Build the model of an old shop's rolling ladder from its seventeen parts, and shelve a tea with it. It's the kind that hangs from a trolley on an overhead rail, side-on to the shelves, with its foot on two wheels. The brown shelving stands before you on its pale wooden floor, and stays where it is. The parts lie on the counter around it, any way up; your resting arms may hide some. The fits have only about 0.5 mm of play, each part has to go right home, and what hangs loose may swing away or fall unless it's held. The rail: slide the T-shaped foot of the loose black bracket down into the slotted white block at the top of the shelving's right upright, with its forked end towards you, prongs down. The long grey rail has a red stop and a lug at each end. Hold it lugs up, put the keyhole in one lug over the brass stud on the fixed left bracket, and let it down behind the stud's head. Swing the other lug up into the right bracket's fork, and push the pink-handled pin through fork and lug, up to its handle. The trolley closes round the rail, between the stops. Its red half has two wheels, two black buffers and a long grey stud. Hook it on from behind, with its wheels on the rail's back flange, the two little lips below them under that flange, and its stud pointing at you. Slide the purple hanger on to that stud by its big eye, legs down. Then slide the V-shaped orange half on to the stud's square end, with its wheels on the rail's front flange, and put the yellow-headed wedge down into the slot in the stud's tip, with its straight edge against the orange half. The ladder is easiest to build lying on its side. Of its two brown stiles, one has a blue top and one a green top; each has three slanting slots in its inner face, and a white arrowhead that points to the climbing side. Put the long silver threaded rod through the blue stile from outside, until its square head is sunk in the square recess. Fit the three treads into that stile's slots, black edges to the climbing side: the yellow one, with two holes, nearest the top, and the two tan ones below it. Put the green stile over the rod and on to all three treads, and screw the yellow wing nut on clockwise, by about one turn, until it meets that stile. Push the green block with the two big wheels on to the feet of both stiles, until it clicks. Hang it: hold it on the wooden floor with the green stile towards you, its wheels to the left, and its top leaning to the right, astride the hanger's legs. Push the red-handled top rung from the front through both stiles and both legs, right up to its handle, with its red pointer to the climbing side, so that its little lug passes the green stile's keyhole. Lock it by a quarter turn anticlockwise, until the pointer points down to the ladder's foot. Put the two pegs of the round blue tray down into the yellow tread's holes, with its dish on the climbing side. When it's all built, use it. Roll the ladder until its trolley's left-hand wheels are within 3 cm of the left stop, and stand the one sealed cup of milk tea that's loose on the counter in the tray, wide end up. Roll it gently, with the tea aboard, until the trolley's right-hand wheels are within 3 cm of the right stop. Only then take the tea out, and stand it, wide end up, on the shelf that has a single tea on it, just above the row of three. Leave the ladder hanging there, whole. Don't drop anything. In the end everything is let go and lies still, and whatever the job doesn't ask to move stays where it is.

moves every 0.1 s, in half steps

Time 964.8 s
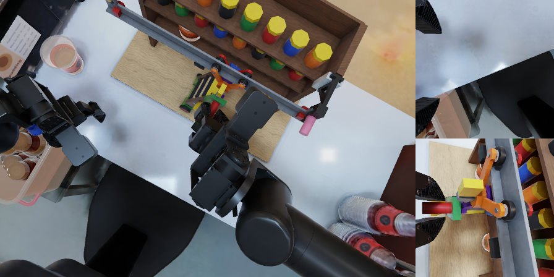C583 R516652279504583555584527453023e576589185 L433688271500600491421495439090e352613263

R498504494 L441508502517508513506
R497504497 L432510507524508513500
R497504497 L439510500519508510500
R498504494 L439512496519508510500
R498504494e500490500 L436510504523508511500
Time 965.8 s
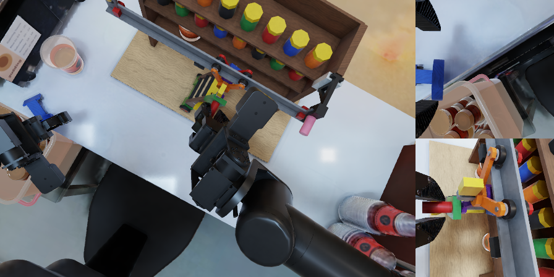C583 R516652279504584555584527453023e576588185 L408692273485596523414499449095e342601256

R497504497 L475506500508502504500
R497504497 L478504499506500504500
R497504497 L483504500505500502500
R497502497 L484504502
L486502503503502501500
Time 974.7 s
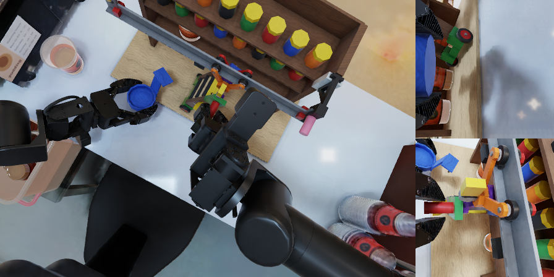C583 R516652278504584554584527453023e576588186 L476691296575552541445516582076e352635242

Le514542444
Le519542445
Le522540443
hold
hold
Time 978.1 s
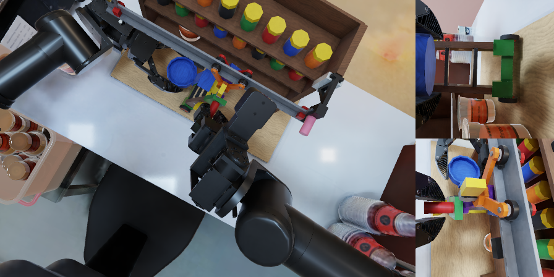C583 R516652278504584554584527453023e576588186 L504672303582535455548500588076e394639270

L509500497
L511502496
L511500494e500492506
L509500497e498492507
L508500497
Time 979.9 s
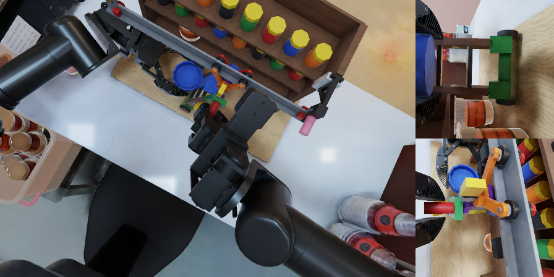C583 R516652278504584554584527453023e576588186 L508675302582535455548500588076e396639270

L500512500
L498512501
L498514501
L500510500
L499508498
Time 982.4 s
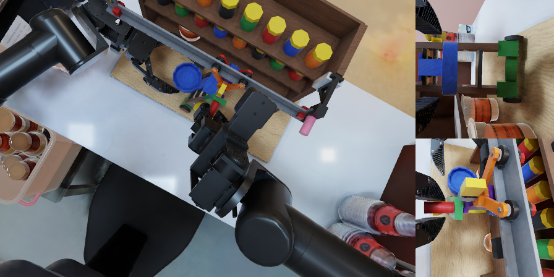C583 R516652278504584554584527453023e576588186 L503669303584535459544499590089e388637269

L451492475502468495500
L439506460502466493500
L439506458501466491500
L439506460501464491500
L440506462501464491500
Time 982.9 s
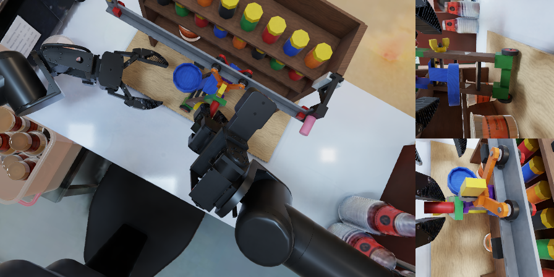C583 R516652278504584554584527453023e576588186 L490669298595530489514494599089e362637254

L442508461499466492500
L443510465499464492500
R496500501 L443512469498464494500
R493500505 L443516469495464498500
R482500510 L445516477494464500500
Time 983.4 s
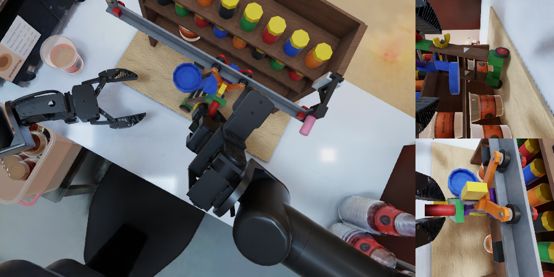C583 R515652278503584554584527453023e575588186 L476671292594524522478494597089e345628239

R476500515 L448518478490464501500
R464502519 L453520487485466505500
R459500523 L456522490482468509500
R454500527 L459520498482468510500
R454500527 L462522501481470511500
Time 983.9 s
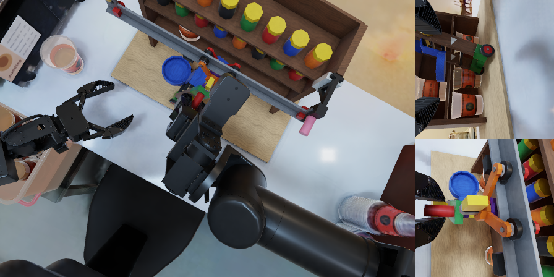C583 R505652284504584554584527453023e570589198 L462677290579536550446504584089e338622230

R456500524e472490548 L464522506481470511500
R456500524e470486547 L463520511481470511500
R459500527 L462520513482468510504
R458500525 L462520518484466510500
R458500525 L459520521487464507500
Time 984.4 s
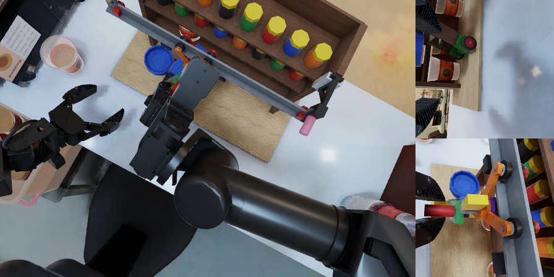C583 R493652290504584554584527453023e562587210 L451684293557553563422509562091e339624226

R456500526 L456518526493464505500
R456502526 L452522527498464505500
R456500526e461484539 L450522526501462504500
R456500524e460482537 L448522527505462502500
R459498527 L448522527505462502500
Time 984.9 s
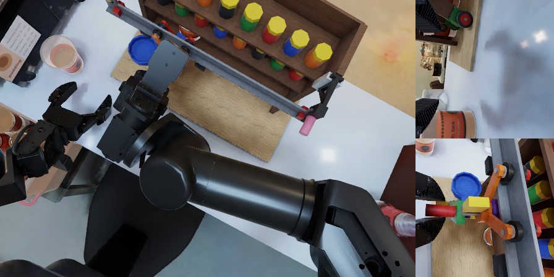C583 R483652296503584554584527453023e553586219 L439689300532554578407506535092e343632217

R456500526 L447522529507462502500
R456500526 L447518531509462501500
R465498521 L450520526507464502500
R476498515 L459516523507470502500
R483500512 L467512520507476502500
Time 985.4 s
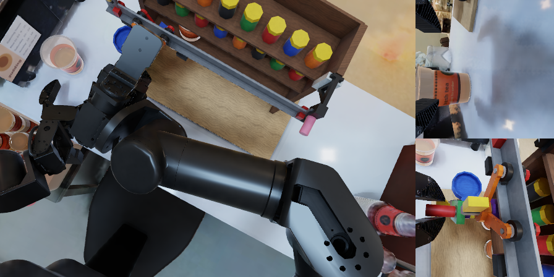C583 R473652301504584554584527453023e544586226 L425694307502548588400501501092e352642208

R490500508e489488506 L483506512504488501500
R495500504e493486505 L486506509502490499500
R499498504 L482504510502488499500
R499500504 L483504512502488499500
R499500504 L485504512503490501500
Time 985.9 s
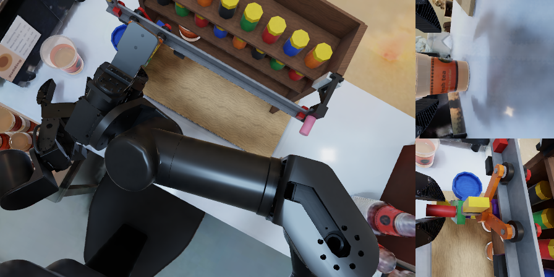C583 R472652302504584554584527453023e543585227 L420696309493547588400501491092e356645206

R499500503 L486502509503492501500
R499500503 L490502508502492499500
R497500503 L492502507502494499500
R499500503 L492500507502494499500
R499500503 L491502505502494499500
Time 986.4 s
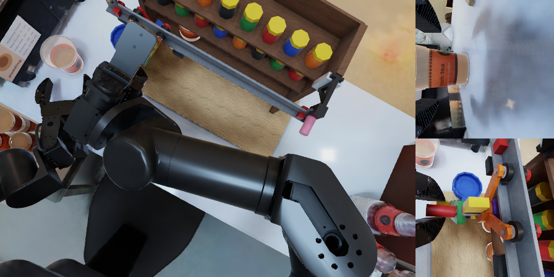C583 R471652302504584554584527453023e542585227 L418696311488546588401500486092e358647206

L492500507502494499500
L495500504
hold
hold
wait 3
R497500503 L496506518
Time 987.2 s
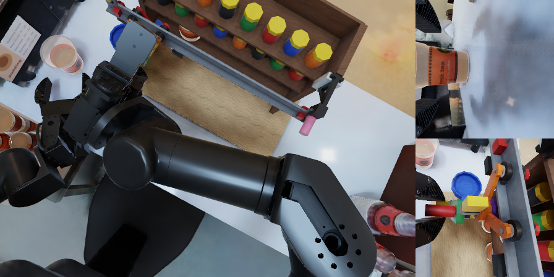C583 R471652303504584554584527453023e542585227 L417697312486545588401501484092e359648206

R495500504 L493512534
R492500503 L492514543
R492500503 L493514545
R492500503 L493508547
R492500503 L493502547
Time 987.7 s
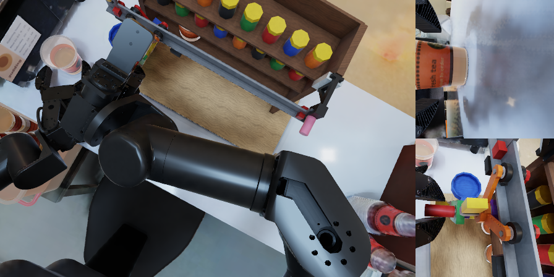C583 R470652304504584554584527453023e541585228 L415700323486545588401501483092e362650211

R494500500 L494498542
R496498499 L493498534
L496500518498500501492
L500500506498500501492
L503500501500502500484
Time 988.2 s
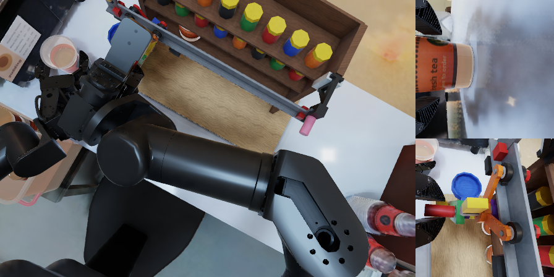C583 R469652304504584554584527453023e540585228 L414699328485545588401500483085e363651215

L502502499500502500484
L499502498500500500484
L499502498500500500484
L499502498500500500484
L499502498498500501484
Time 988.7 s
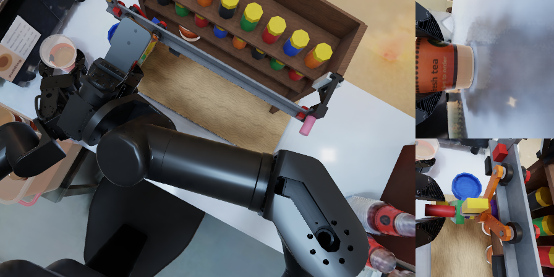C583 R469652304504584554584527453023e540585228 L414699328485545588401501483066e362651215

L501502497498500501484
L501504497498500501484
L501504497500500500492
L501504497500502500492
L501488497500502500492
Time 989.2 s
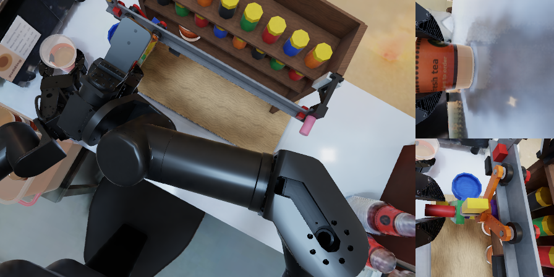C583 R469652304504584554584527453023e540585228 L414699328485545588401500484066e362651215

L501474497
L501476502
L501478502
L500480500
L501478502
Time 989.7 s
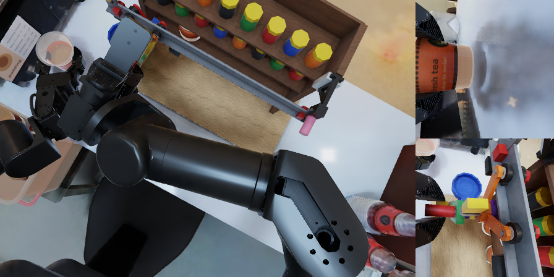C583 R469652304504584554584527453023e540585228 L414694328486545588401500484066e361649216

L500482500
L500486500
Re500490500 L500488500
Re500490500 L500488500
L502488499
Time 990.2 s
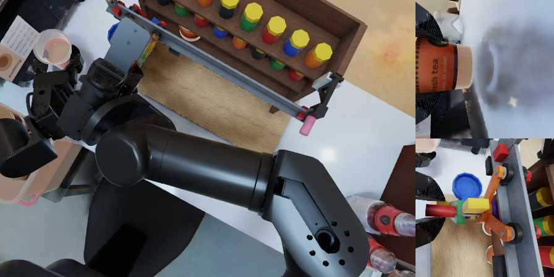C583 R469652303503584554584527453023e540584228 L414691328486545588401500484066e360649216

L503488501
L501492502
L501494502
L500496500
hold
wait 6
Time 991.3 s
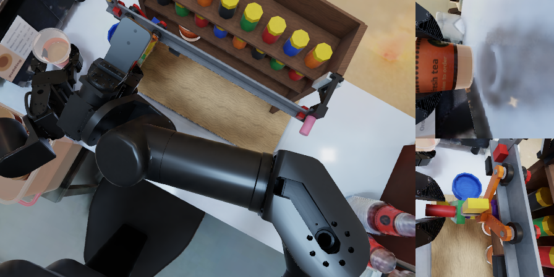C583 R469652304504584554584527453023e540584228 L414690328486545588401500484066e359648216

L511476496
L525450491
L544422493502510499490
L552410492504518499490
L557410495504526499490
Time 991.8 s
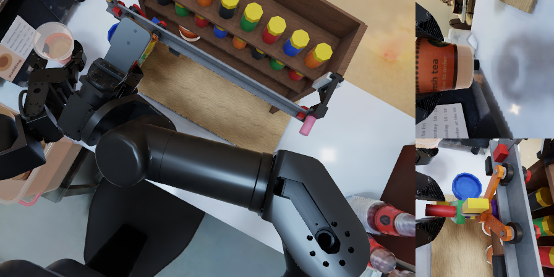C583 R469652304504584554584527453023e540584228 L421677326491545589400500490066e358647220

L560418496502532499490
L558428501502534499490
L554436502504534499490
L550448504504534501490
L548458504503534501490
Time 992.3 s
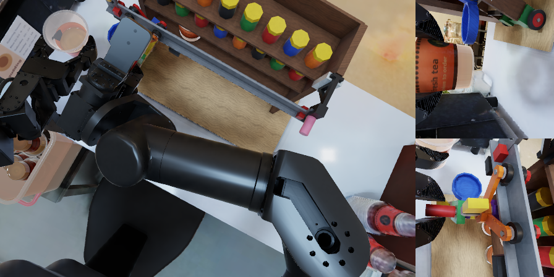C583 R469652304504584554584527453023e540584228 L438660324522545587403501525066e350639230

L548468509503534501490
L548474511502534499490
L547490513500532500490
L546496516503532501490
L543504514503532501490
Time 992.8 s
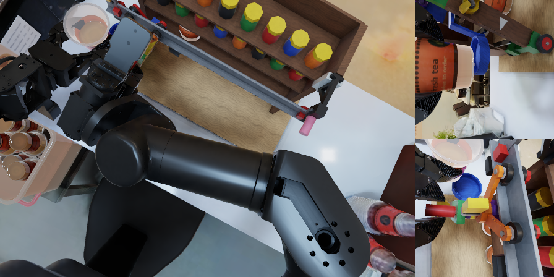C583 R469652304504584554584527453023e540584228 L451656326549544575416501554066e347631239

L539510514501530502490
L531510521500522500490
L524506526502514499490
L521506522502510499490
L511502513
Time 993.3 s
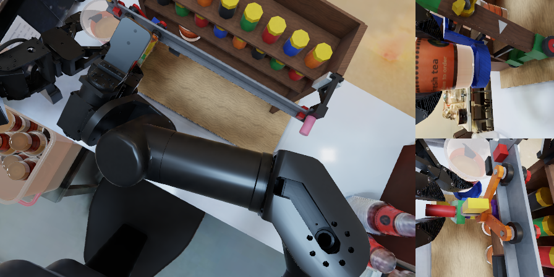C583 R469652304504584554584527453023e540584228 L458659330561544566426500568066e349629246

L508502512500504500490
L512502511500506500490
L510502511
L508502510500504500490
L508502510
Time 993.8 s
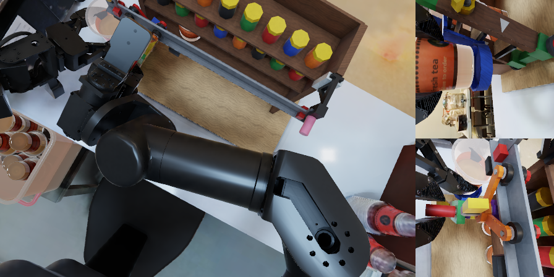C583 R469652304504584554584527453023e540584228 L461659332564544563429501571066e350629248

L506502511500504500490
L509502507
L505502509501504502490
L504500505
L499498504
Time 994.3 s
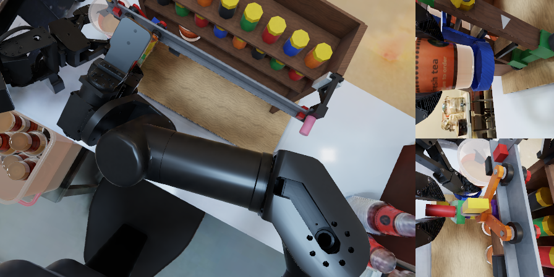C583 R469652304504584554584527453023e540584228 L462660334565544561432500573066e351629250

hold
hold
L501508502501500496490
L499514503499500492490
L498520501
L498516501
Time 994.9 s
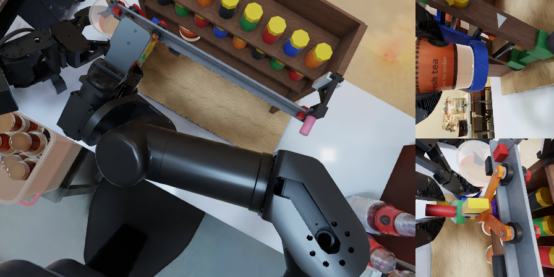C583 R469652304504584554584527453023e540584228 L462662334567542561432503573066e351630248

L500512500
L500508500
L500508500
L502508499
L502512499
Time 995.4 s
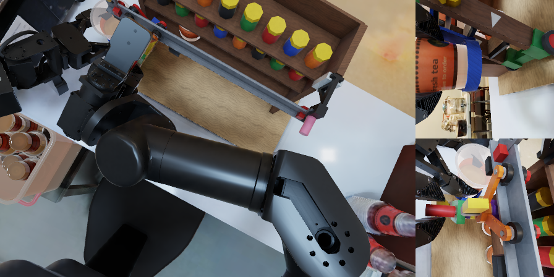C583 R469652304504584554584527453023e540584228 L462664334567542561432503573066e351631248

L502510499
L500506500
hold
hold
hold
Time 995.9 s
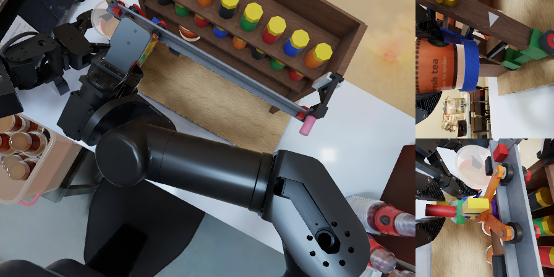C583 R469652304504584554584527453023e540584228 L462665334567542561432503573066e351631247

L499502503499500498517
L497502503499500498517
L483502489500498500513
L474502473500498500505
L462504458498494501500
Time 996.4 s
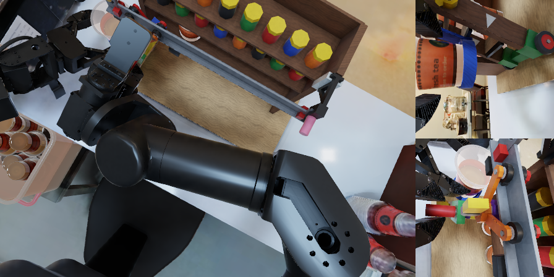C583 R469652304504584554584527453023e540584228 L458665331566541563430503572081e348629244

L456504452498488501500
R504500499 L455504444498484501505
R506500498 L455506438498484501505
R513502493 L475506460498492501500
R518502490 L493504486
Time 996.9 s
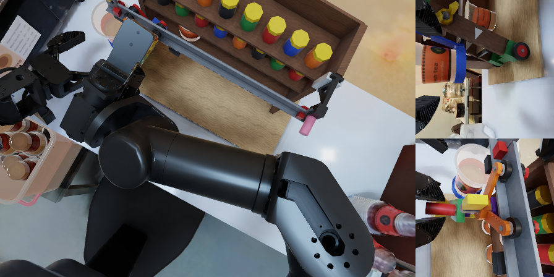C583 R471652303503584555584527453023e542583227 L449665320559542569423503564086e341626232

R525502487 L501500497
R531500485 L505500496
R538502480 L519502489
R541502477 L532500482
R544504474 L543500476501504497500
